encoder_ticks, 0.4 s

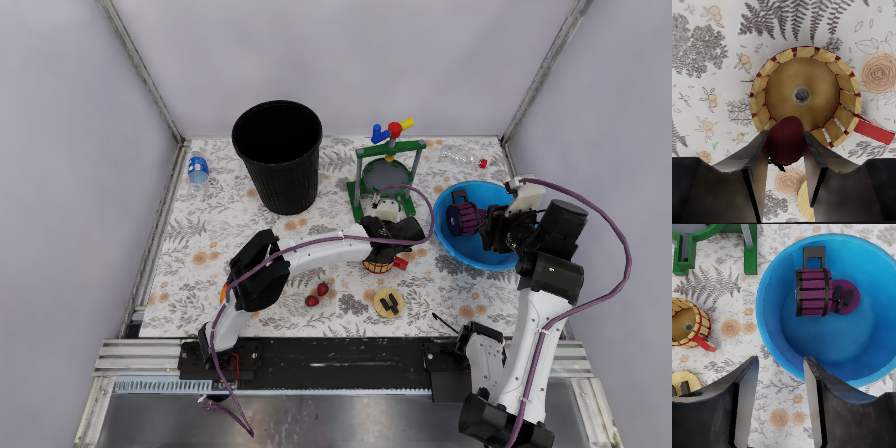R joints -24 44 59 -51 -29 -18, 226 -324 276, 85 15 -51, 17 -98 0, 39. L joints -65 122 101 -50 -32 -53, 257 -86 92, 59 -2 -80, -10 -99 -5, 27. Camera -177 8 961, 51 1 -86, 1 -100 -1
1780,2547,2723,1466,1723,1842,39,1306,3436,3192,1474,1689,1443,27

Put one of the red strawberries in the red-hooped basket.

1780,2547,2723,1466,1723,1842,40,1305,3440,3201,1480,1681,1445,23
